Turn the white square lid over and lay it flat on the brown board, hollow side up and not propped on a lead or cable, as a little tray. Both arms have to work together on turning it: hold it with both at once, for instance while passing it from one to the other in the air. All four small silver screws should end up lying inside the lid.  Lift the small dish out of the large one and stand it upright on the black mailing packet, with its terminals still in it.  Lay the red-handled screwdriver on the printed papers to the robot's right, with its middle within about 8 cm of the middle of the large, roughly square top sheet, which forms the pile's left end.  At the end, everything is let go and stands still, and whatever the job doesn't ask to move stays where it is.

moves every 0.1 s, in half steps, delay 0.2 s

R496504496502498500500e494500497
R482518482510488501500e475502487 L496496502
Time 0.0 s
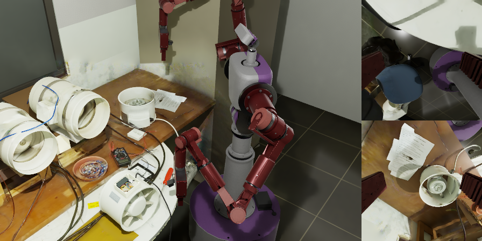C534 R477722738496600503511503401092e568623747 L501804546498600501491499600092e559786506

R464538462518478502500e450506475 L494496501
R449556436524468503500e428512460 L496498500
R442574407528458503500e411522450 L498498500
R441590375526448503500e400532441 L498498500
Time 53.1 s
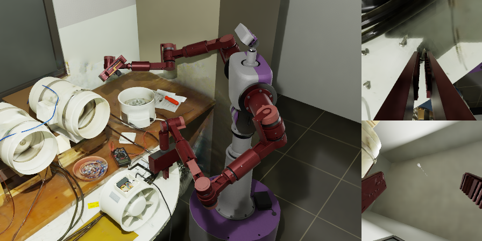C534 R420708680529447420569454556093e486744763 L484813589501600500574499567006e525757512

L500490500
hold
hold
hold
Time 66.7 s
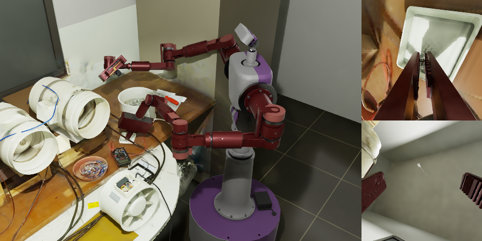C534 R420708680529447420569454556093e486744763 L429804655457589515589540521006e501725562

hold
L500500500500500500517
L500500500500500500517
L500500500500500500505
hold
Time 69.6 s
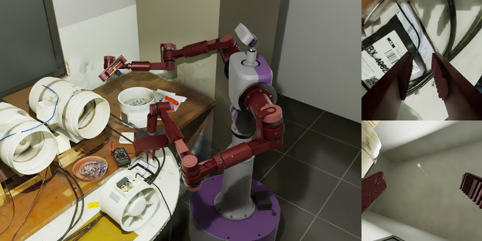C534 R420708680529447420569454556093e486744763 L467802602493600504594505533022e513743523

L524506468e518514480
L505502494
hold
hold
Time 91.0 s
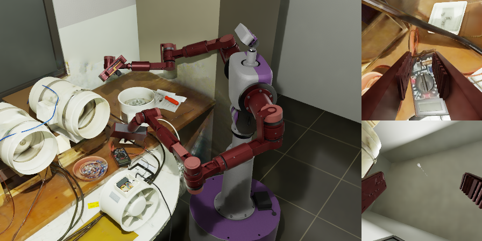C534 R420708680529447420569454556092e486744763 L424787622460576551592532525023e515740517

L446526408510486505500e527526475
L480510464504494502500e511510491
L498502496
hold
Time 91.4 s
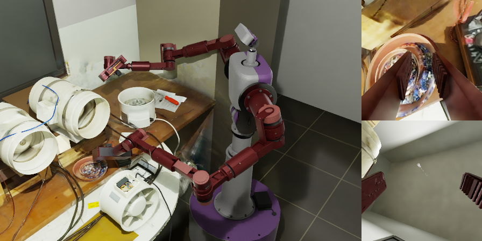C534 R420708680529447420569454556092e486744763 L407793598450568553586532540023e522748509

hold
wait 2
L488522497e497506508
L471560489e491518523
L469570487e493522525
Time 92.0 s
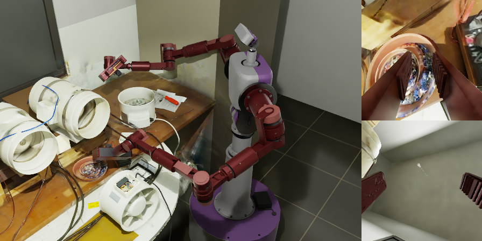C534 R420708680529447420569454556092e486744763 L407793598449567554586532540023e523748509

L486538497e496512516
L498508502
hold
hold
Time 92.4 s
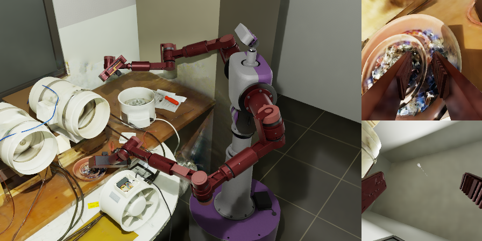C534 R420708680529447420569454556092e486744763 L402802596449567554586533540023e522751512

hold
L500500500500500500477
L500500500500500500477
hold
hold
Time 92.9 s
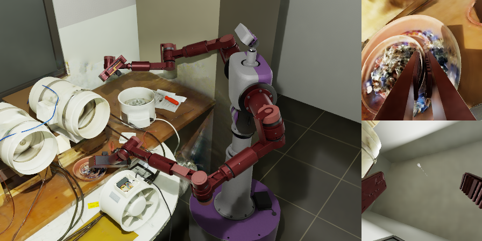C534 R420708680529447420569454556092e486744763 L402802596449567554586533540006e522751512

hold
L500488500
L500476500
L500472500
L500470500
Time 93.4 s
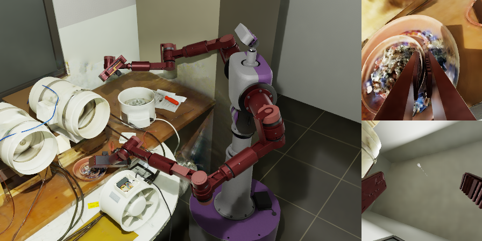C534 R420708680529447420569454556092e486744763 L403802597450568554586532540006e521751512

L498470500
L498482500
L500480500
L500474500
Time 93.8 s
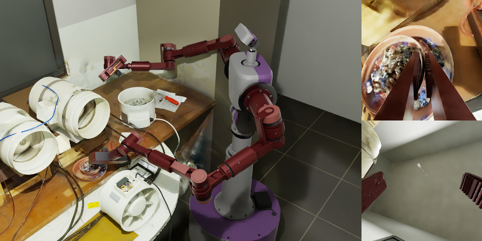C534 R420708680529447420569454556092e486744763 L403797597450568554586532540006e521748512

L498470500
L500470500
L500470500
L498482500
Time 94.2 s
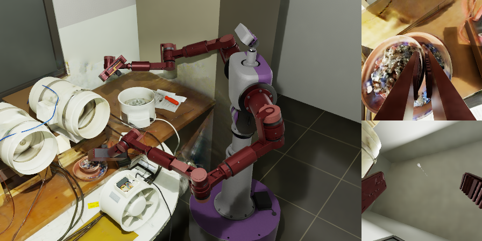C534 R420708680529447420569454556092e486744763 L403792597450568554586532540006e520746511

L498494500
hold
hold
L510496497500492500496
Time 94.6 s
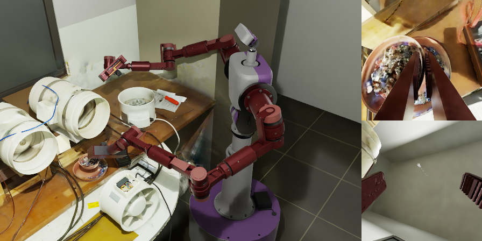C534 R420708680529447420569454556092e486744763 L403789597450568554586532540006e520745510

L523494496500486500496
L527496495498486500496
L527496493498486500496
L519496494500490502496
L519496494500490502496
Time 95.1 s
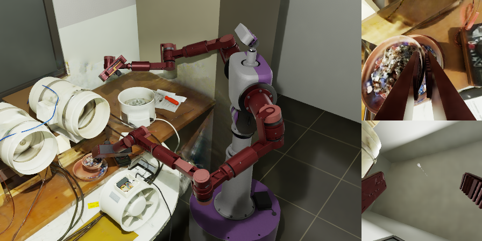C534 R420708680529447420569454556092e486744763 L407788596446568549582531548006e523744507

L525496495500486500496
L527496495498484500496
L527494495498484502496
L521496496500490502496
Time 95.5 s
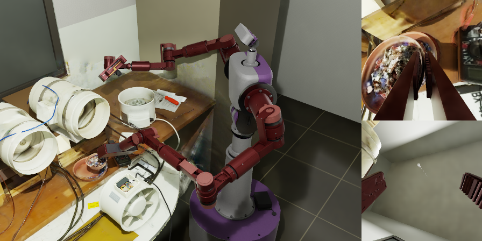C534 R420708680529447420569454556092e486744763 L411786595441568544577531555006e526745503

L519500496500490500496
L523502494500486500496
L529502495498484500496
L529502495498484500496
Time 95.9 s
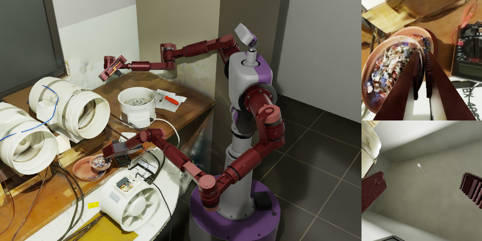C534 R420708680529447420569454556092e486744763 L417786594436568537570531564006e528747501

L518500498500490502496
L518506498500490502496
L523512496500488500496
L525514497500488500496
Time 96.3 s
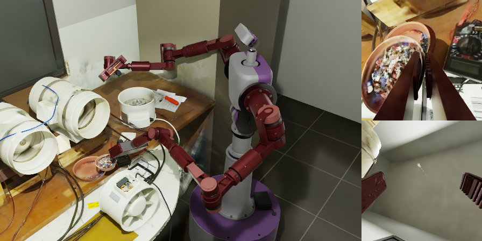C534 R420708680529447420569454556092e486744763 L422786594433568530563532571006e530749501

L525514497500486500496
L523512496498486500496
L521514496498488500496
L522518498500490500496
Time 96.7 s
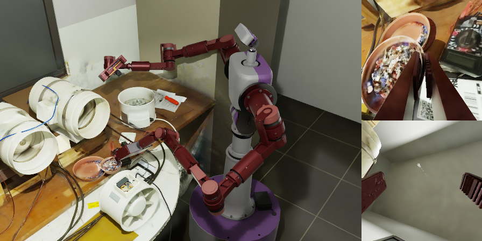C534 R420708680529447420569454556092e486744763 L427789592430568522555532577006e531753501

L522518498500490500496
L518516498500490500496
L516514498500490500496
L516512498500490500496
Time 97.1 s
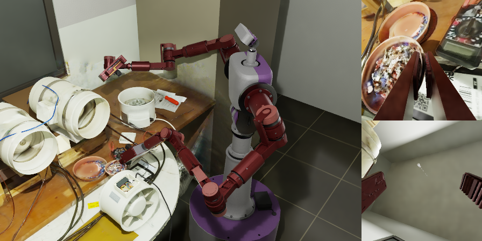C534 R420708680529447420569454556092e486744763 L431792591428568516549532581006e532756502

L512510499500494500496
L510510499500494500496
L512510499500494500496e505520511
L512508499498494500496e505522511
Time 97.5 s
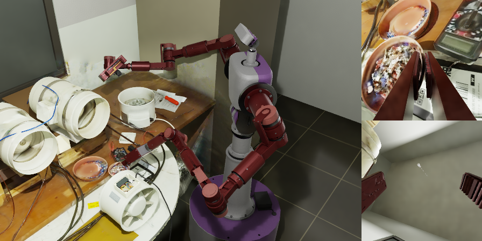C534 R420708680529447420569454556092e486744763 L434794591427568512543532584006e533759503

L510508499
L508508501500496500496
L508506499502494500496
L508506499
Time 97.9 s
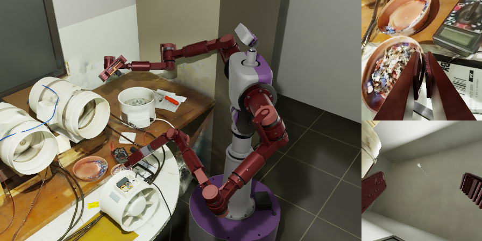C534 R420708680529447420569454556092e486744763 L436796590427568508540532586006e534762505

L506506501500496500496
L504504500
L506504501
L504504498500498500496e505518509
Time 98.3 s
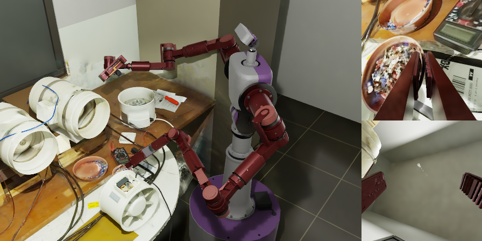C534 R420708680529447420569454556092e486744763 L437797590427568506537532587006e534764506

L504504498e505520511
L506504503500498500496
L504504500
L504502500500498500496
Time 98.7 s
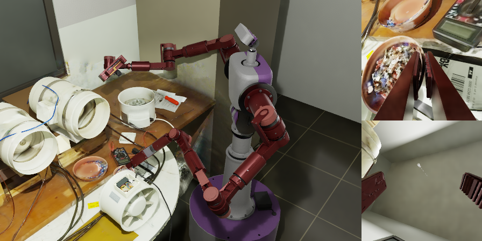C534 R420708680529447420569454556092e486744763 L438798590427568505536532588006e535766507

L504502498500496500496
L504504500
L504504500
L504502498500498500496
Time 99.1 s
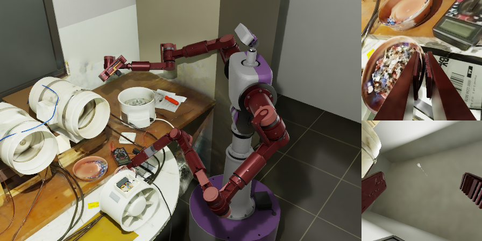C534 R420708680529447420569454556092e486744763 L439799590427568504534532588006e535767507

L504502498e505518511
L504504500500498500496e505520513
L502504502
hold
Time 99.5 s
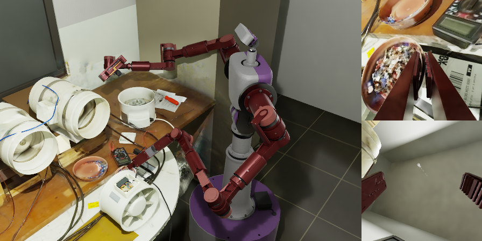C534 R420708680529447420569454556092e486744763 L440799590427568503533532589006e536769508

hold
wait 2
L500520500e506506501
L500562500e518518500
L500572500e520520498
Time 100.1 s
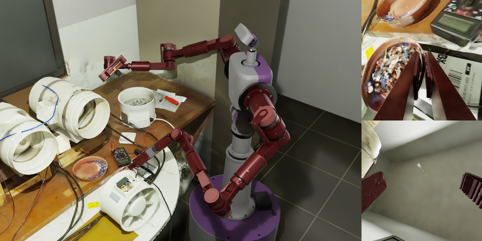C534 R420708680529447420569454556092e486744763 L440800590427568503533532589006e536770509

L502538498e510510499
L500506500
hold
hold
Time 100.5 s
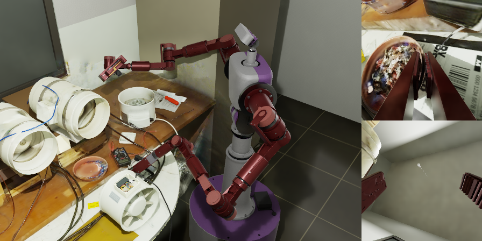C534 R420708680529447420569454556092e486744763 L440810590426568503533532589006e539773509

hold
L500502498500500500514
L502502500500500500512
hold
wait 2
